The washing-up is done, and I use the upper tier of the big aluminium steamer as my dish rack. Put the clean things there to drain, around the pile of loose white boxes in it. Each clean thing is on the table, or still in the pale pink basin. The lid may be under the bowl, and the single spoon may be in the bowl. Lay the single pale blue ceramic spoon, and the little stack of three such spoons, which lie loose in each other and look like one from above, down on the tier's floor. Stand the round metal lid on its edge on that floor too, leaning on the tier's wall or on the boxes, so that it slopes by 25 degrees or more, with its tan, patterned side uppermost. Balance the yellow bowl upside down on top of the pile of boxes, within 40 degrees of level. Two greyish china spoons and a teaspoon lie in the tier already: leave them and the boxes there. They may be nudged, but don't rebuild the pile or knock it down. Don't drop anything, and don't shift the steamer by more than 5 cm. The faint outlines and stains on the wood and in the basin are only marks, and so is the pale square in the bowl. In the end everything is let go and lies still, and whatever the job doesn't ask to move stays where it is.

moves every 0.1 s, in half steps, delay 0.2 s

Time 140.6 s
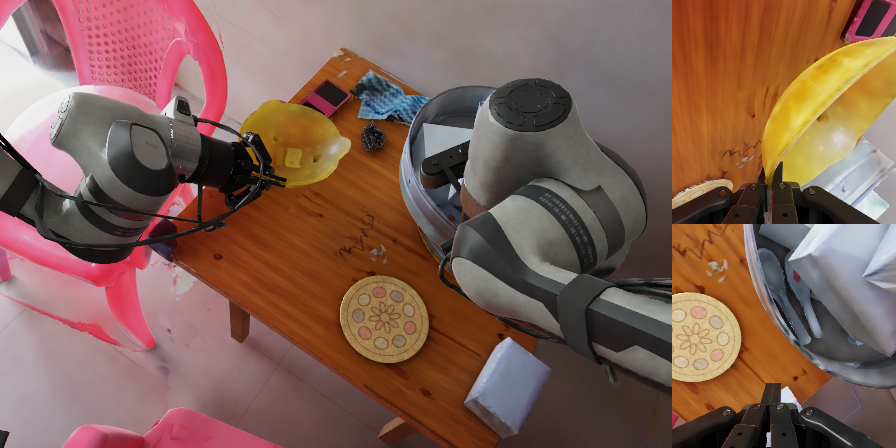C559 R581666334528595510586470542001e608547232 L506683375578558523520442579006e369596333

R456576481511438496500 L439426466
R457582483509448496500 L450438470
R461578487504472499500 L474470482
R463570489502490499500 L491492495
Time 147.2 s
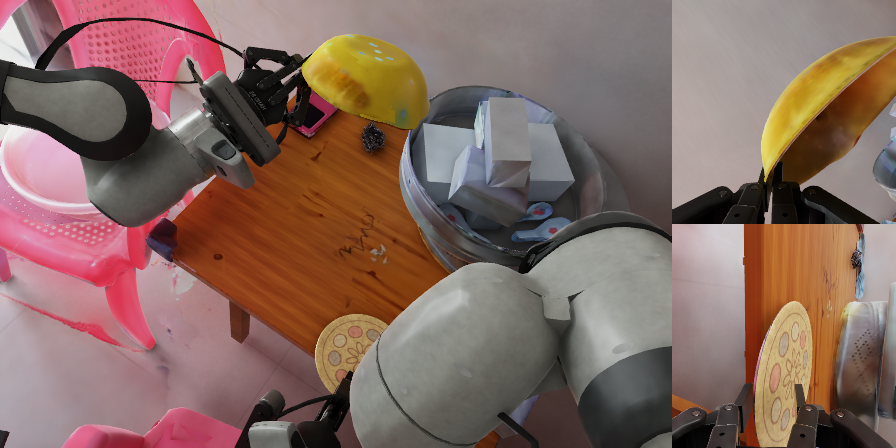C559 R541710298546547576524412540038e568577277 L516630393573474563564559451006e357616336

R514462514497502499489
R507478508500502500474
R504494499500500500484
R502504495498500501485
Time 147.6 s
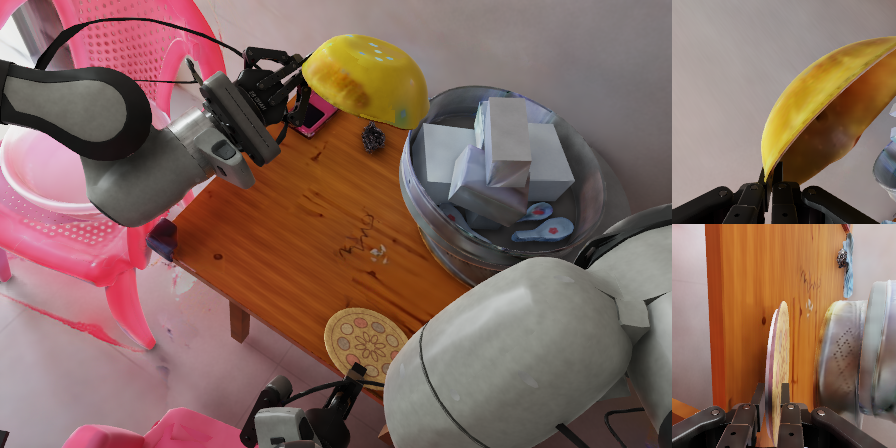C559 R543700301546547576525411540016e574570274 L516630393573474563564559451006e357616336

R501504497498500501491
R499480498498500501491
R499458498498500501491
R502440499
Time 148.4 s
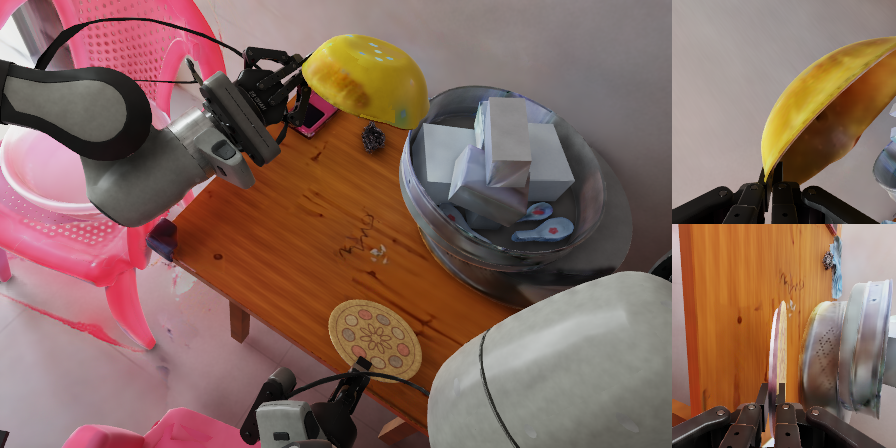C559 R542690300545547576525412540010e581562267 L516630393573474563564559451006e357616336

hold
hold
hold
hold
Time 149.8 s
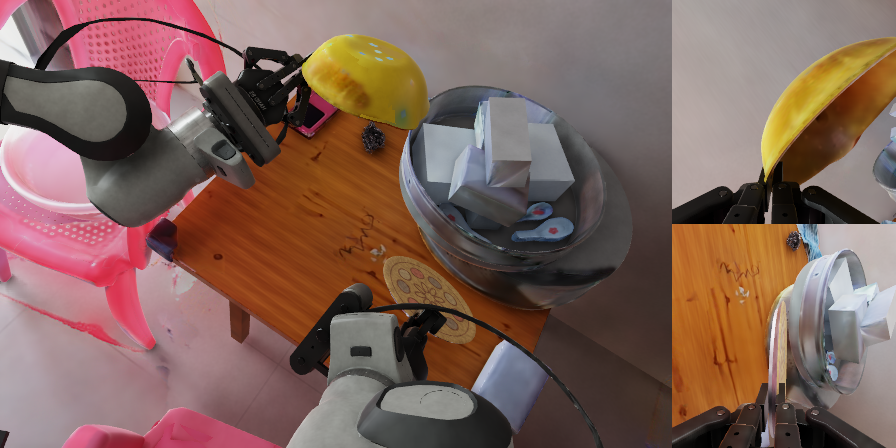C559 R557656309545561565545421542010e614550218 L516630393573474563564559451006e357616336

R581416541488518530491
R584420544491518532491
R587430552491518532491
R589434557491516532491
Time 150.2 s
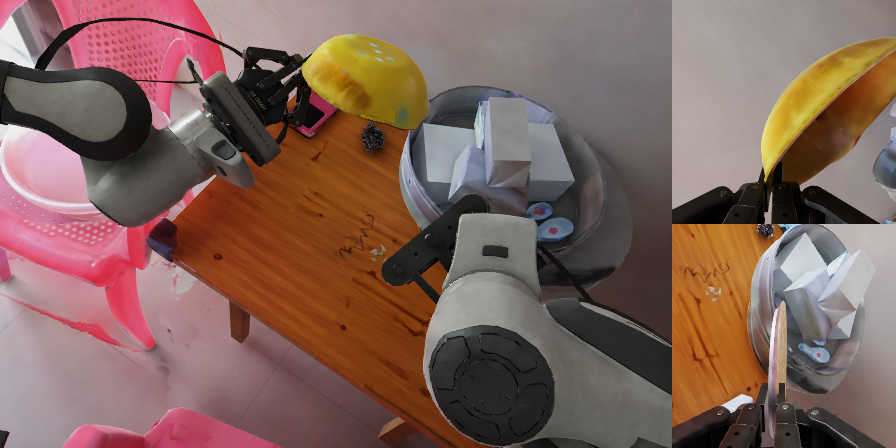C559 R574636317539574555566436540010e632557200 L516630393573474563564559451006e357616336

R589444568493516533491
R589450573495518532491
R592464580497518531491
R589472585497516531491
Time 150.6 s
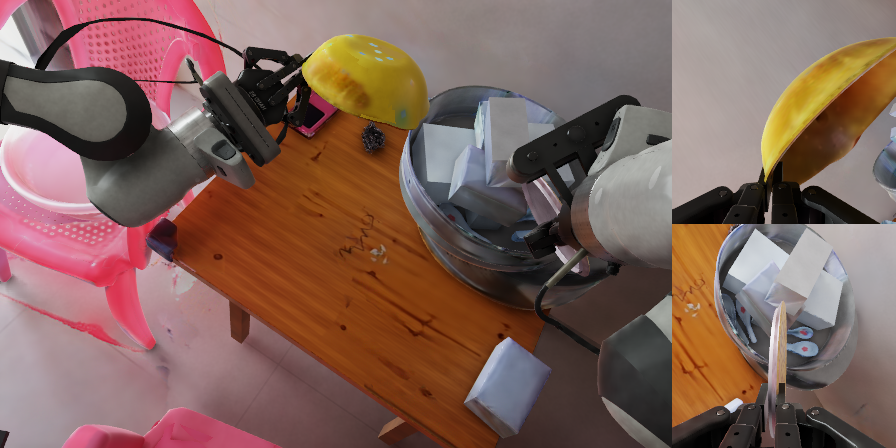C559 R593622329527584546584456532010e637560197 L516630393573474563564559451006e357616336

R586486593498514529491
R585492596500514528491
R582502599501514525491
R581510602501512523491
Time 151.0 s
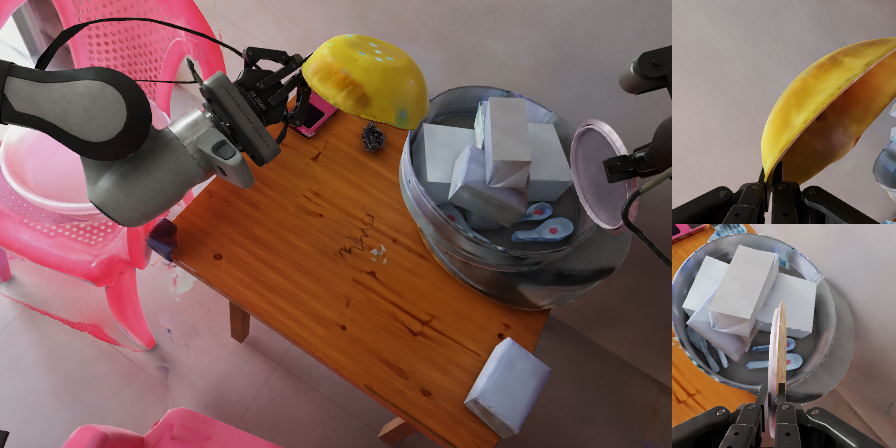C559 R613617347514589542595475520010e635556204 L516630393573474563564559451006e357616336

R572520601500508517491
R567526600501506514491
R551534587502504510491
R543536578500502506491
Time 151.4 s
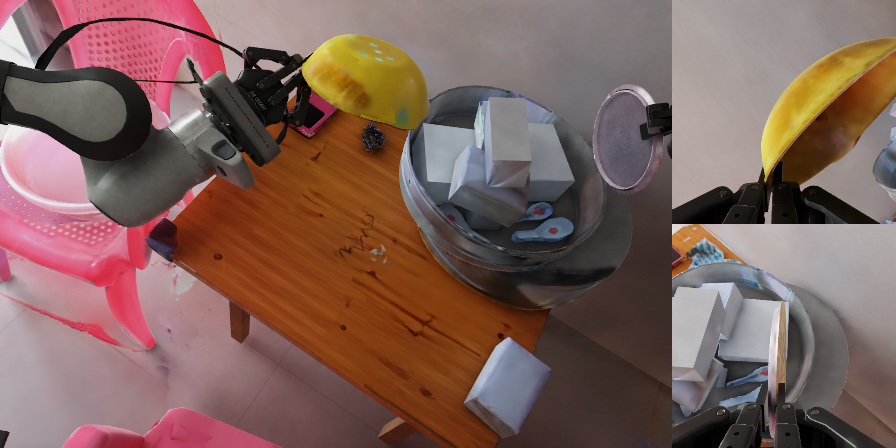C559 R631620368505591542599489512010e634550221 L516630393573474563564559451006e357616336

R525544557
R516550545
R502560523503500497491
R498566512
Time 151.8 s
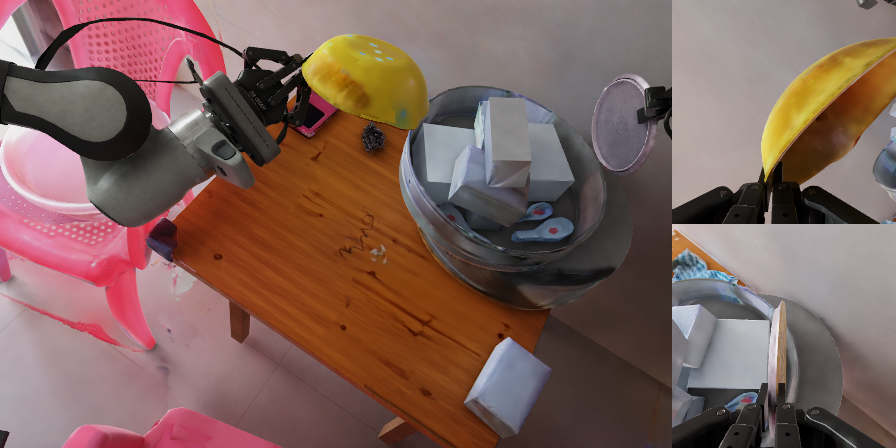C559 R639629381502591542599493510010e631547238 L516630393573474563564559451006e357616336

R490564502503500492491
R490556502502500488491
R483546500503500481491
R480542499505502479491
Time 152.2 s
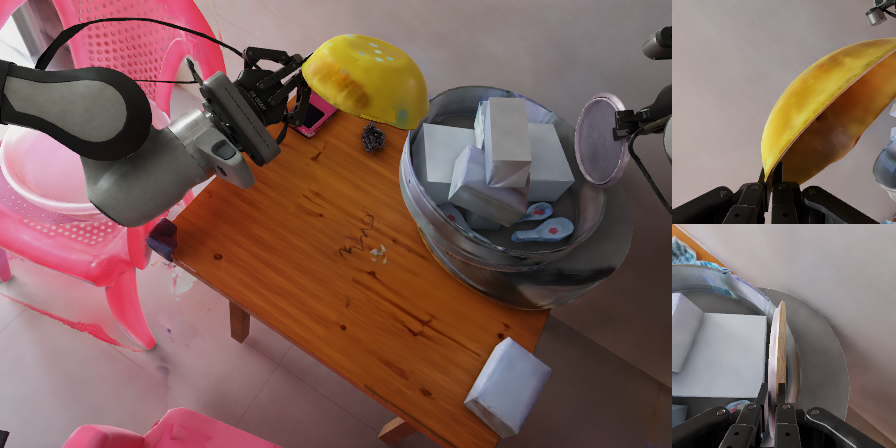C559 R638643383506590543599488511010e628547244 L516630393573474563564559451006e357616336

R482534498505502479491
R485530500503502480491
R486522503503502481491
R486522501503500481491
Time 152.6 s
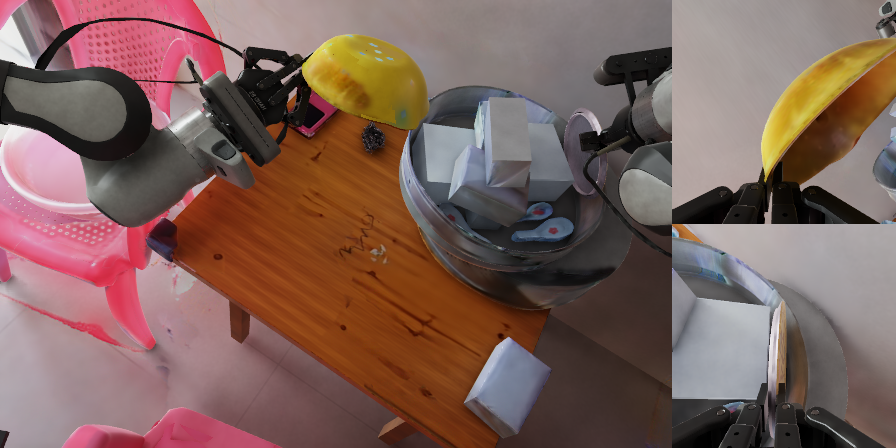C559 R634651383519588544596474511010e625547248 L516630393573474563564559451006e357616336

R492510501503500490491
hold
R503496501
hold
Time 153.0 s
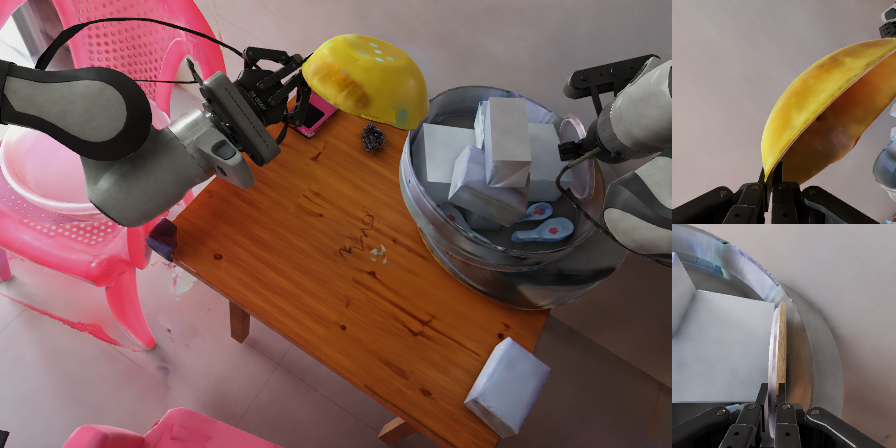C559 R632655383528585545593464510010e623547251 L516630393573474563564559451006e357616336

hold
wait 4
R500500500500500500527
R500500500500500500527
R500500500500500500525
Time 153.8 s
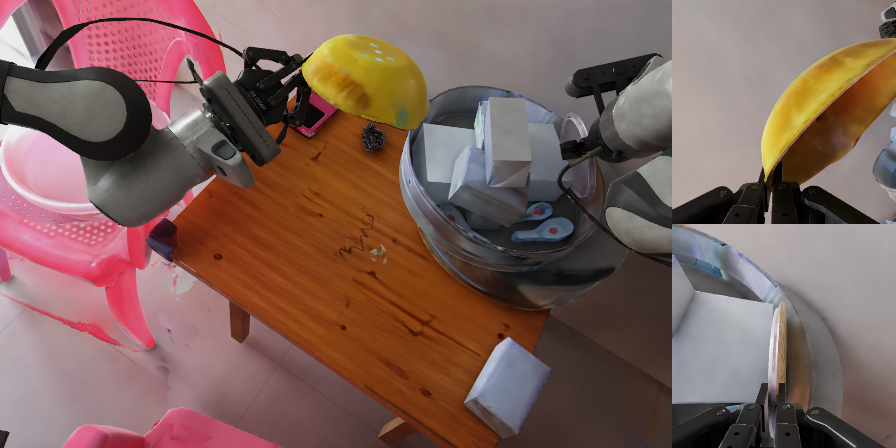C559 R632655383528585545593464510010e623547250 L516630393573474563564559451006e357616336

R500500500500500500515
R494476491500500500506 L535490506
R488450481 L568480510
R486430469 L614474516
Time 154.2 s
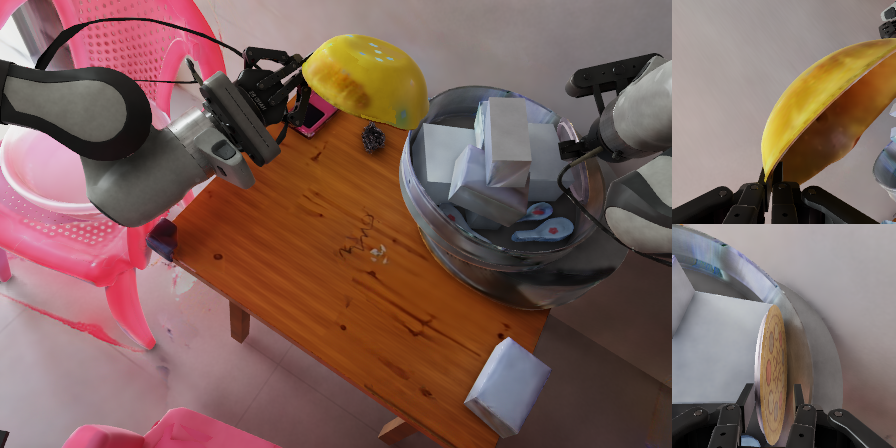C559 R632654383528585546593464510037e624547249 L517629393573474563564559451006e359616337

R485432467 L629476518499498503495
R521426470497500510500 L632488519
R553414471497500520500 L631496515
R593430481497500525500 L624510509499500503495
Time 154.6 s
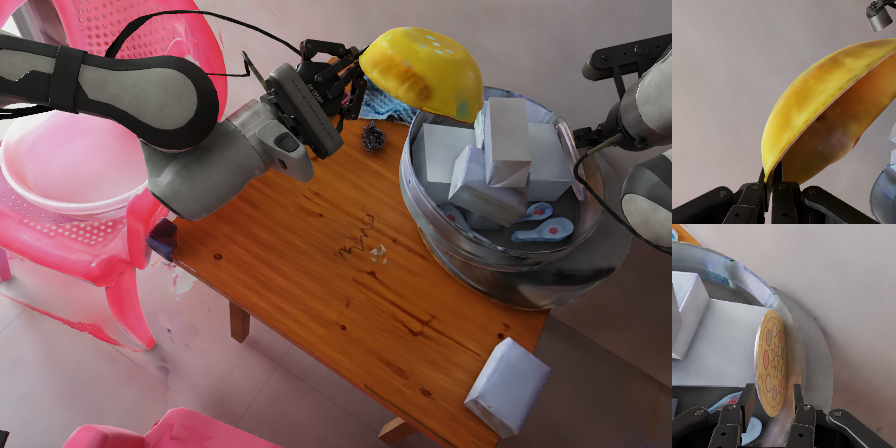C559 R629640378527585546593466510036e627547238 L539624395572474564564559452006e378615340

R601462490495500526500 L616516506
R591494507496498517500 L597526501
R580498512499498509500 L581534498499500503495e583540480
R535502508 L559538496e560540483
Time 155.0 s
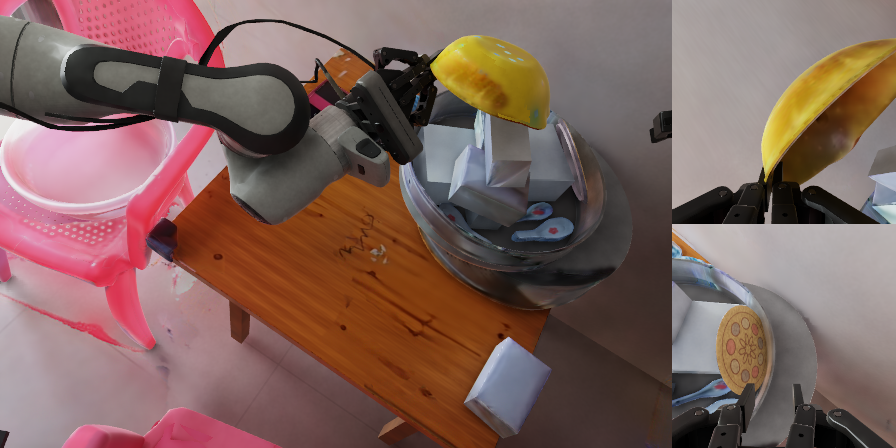C559 R648628374512589544598482510036e633548229 L563625396572475564564560452006e402618338

R511500506 L545534495
R493500505 L523518498
L508506499
L497502503
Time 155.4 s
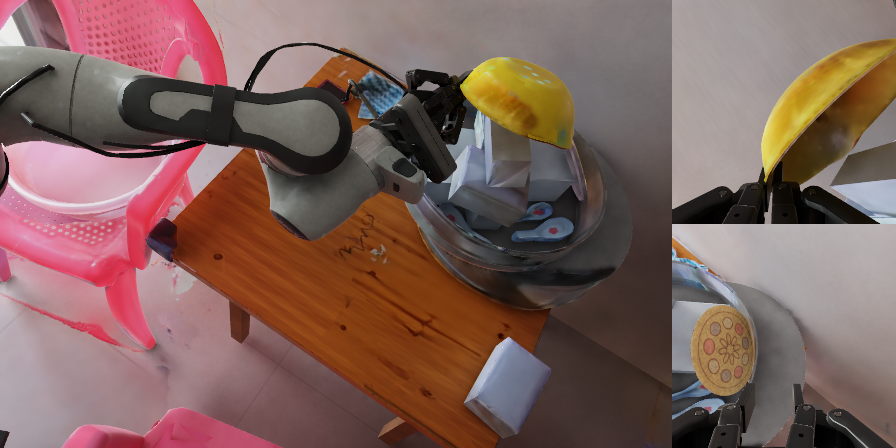C559 R655628375509589544598485510036e635548230 L575631394572476564563560451006e414624335

L498504501
hold
hold
hold
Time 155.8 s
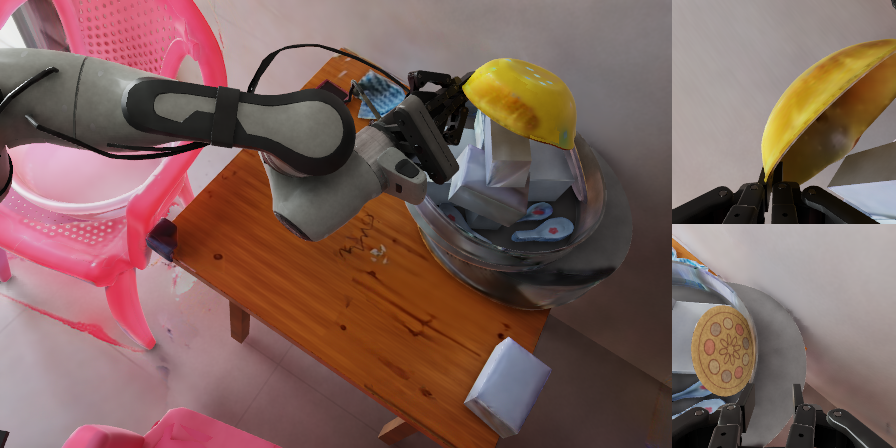C559 R655628375509589544598485510036e635548231 L575632394573476564563560451006e415624335

hold
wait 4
L500518500
L500536500
L502546499499502498495
